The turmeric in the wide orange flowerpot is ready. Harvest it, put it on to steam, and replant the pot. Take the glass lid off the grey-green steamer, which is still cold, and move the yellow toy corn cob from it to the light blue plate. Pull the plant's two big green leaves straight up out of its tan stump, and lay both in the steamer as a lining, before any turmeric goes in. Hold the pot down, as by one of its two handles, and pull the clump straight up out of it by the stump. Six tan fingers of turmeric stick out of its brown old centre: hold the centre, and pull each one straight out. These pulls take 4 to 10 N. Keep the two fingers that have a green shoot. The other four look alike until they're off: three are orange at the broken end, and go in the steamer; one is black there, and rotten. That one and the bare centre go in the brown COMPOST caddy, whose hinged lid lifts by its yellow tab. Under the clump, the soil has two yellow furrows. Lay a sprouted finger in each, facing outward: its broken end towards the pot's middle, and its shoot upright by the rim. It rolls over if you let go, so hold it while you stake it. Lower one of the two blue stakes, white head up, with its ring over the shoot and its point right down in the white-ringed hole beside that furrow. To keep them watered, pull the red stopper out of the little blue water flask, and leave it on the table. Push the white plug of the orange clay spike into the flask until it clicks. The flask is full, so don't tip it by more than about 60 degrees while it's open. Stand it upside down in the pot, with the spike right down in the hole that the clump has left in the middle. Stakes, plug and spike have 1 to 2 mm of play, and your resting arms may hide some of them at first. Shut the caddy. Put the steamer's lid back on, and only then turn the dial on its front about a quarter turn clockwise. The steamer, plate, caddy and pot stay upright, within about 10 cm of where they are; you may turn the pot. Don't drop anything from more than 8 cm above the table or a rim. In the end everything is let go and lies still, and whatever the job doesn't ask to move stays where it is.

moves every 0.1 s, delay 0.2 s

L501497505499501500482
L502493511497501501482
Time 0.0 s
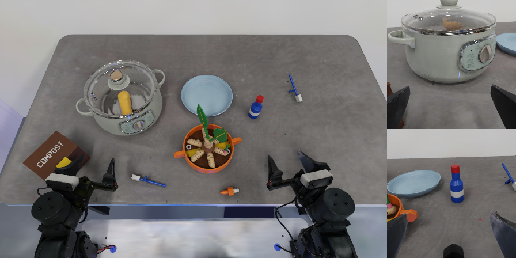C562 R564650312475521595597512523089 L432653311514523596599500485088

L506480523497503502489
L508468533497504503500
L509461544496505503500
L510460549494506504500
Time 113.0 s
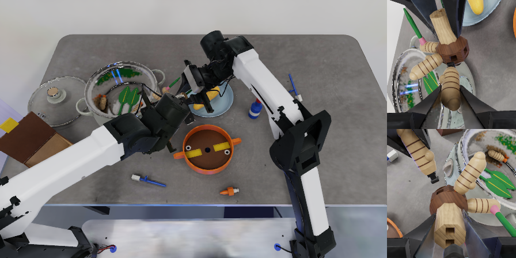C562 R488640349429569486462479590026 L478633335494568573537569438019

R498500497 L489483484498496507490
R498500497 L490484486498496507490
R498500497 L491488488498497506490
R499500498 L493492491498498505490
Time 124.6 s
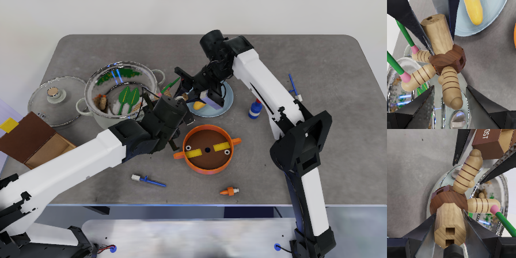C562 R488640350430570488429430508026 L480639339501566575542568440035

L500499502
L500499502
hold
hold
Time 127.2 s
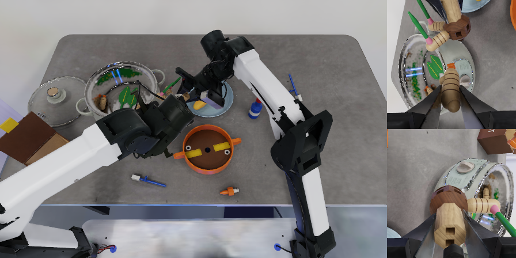C562 R489642351431572491428432508026 L474625327486570570537569438019

R499497498 L497496498
L498498499
L499498500
L499498500
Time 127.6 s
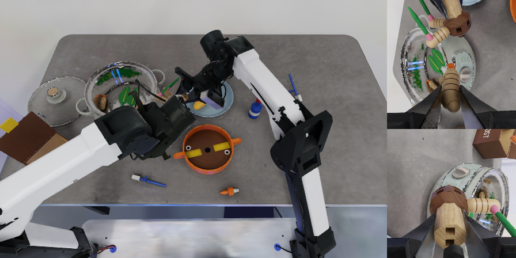C562 R488640350430571489429430508026 L473623325483571569536569438019

L499498500
L499498501
hold
hold
hold
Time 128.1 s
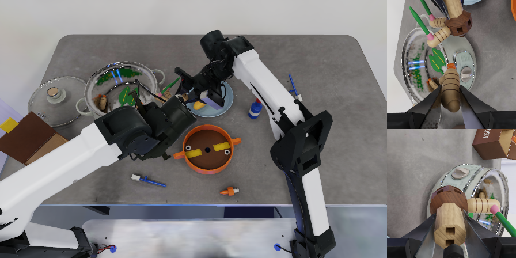C562 R488640350430570489429430508026 L473623325482570569536570438019

hold
R500500500499502500490 L498502503499499499490
R500500500497503500490 L495503505498498498490
R499500501494506500490 L491507511495498495490
R499500500491509499490 L489509516493497492490
R499501500487513499490 L486512521492497490490
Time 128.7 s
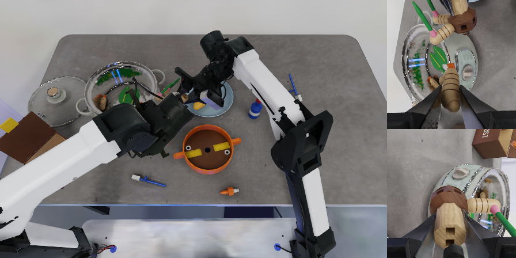C562 R488640349430570489429431512026 L471623327481571568538569438019

R498501500485515498490 L485513524491497489490
R499500501485515498490 L485514525491496488490
R499500500485515498490 L485515525490496488490
R499502500484516498490 L485514525491497488490
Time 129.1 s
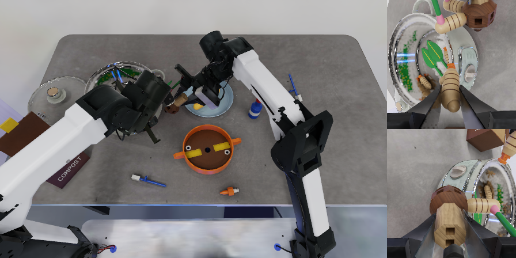C562 R488640349429570488431436534026 L463628335485579559551557436019

R499502500483516498490 L485514525491497488490
R499500500484516498490 L486513525491497488490
R499500501485516498490 L485513525490497488490
R498501500484516498490 L485514524490497488490
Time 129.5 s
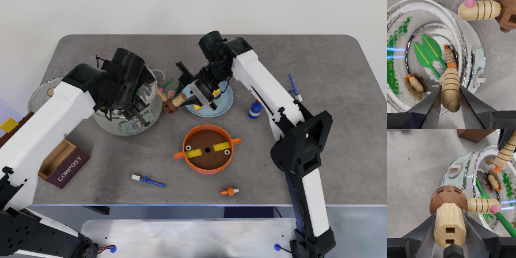C562 R487640349429570488438447558026 L455633345492587548563542435019

R498500501485516498490 L485515523490497488490
R499500501485515498490 L485515523490497488490
R499500501485515498490 L484515523490497488490
R499501501485516498490 L485516521490497488490
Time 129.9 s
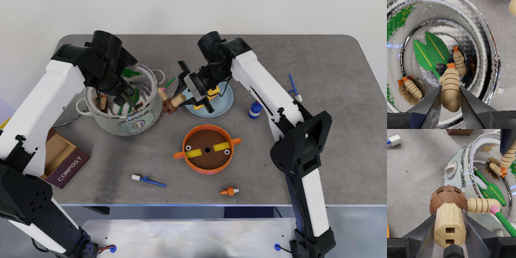C562 R487640349429570488450463578026 L448638355502592538573525436019

R499502500484516498490 L487517520490497488490
R498501501485516498490 L492521515492498490490
R498499502485515498490 L495525511494499492490
R499500502485515498490 L501530508496500495490
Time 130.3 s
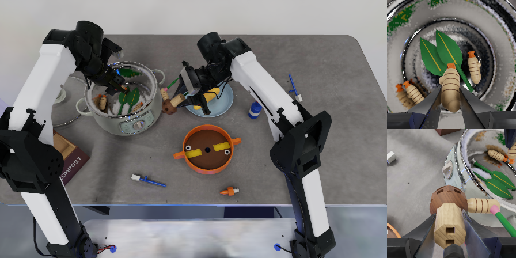C562 R486641348429569487466482592026 L440644364511595528580508440019

R499501501486515498490 L504531507499501496490
R499503501490510499490 L505522504500502497490
R499501501491510499490 L505518504501502497490
R499499502491510499490 L505517503
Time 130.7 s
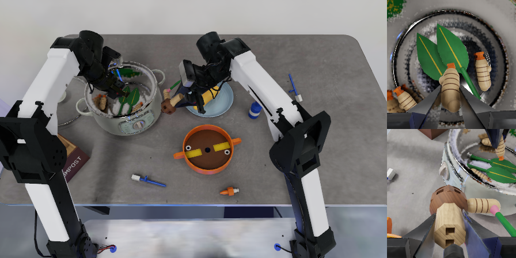C562 R486641348429569487483501598026 L439655367515596524581502442019

R499499502492509499490 L504517502
R499499502491511499490 L505512503
R498501501488513499490 L505511502
R498500502486515499490 L504508501
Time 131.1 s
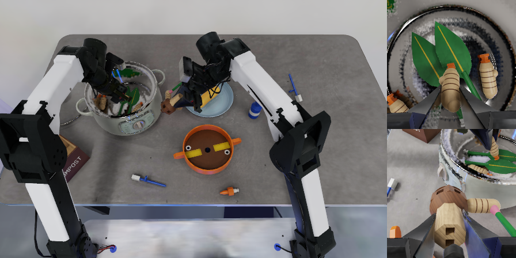C562 R486640348429569487493511599026 L439660367515596524581502442019

R498498502486515499490 L504505500
R498498501486515499490 L505503500
R498499501486515498490 L504503500
R498499502486515498490 L504503500
